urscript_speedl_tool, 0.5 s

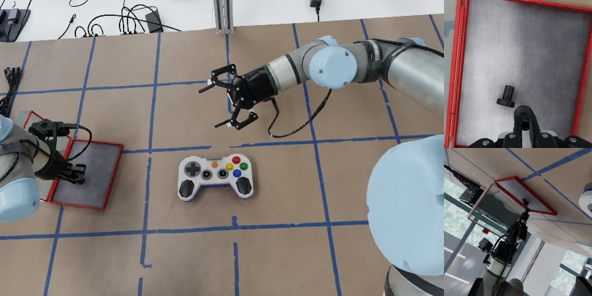R -73 631 392, -92 25 -30, 39 50 -77, 88. L -440 761 267, 1 100 5, 100 -1 0, 11. Camera 823, -5 91 42, 100 6 0

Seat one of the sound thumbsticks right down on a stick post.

speedl(in_tool([0.000, -0.001, 0.000, 0.00, 0.00, 0.00]), a=5) # right
rq_move(0) # right
speedl(in_tool([0.186, 0.151, -0.002, -0.25, 0.70, 0.57]), a=5) # left
rq_move(255) # left
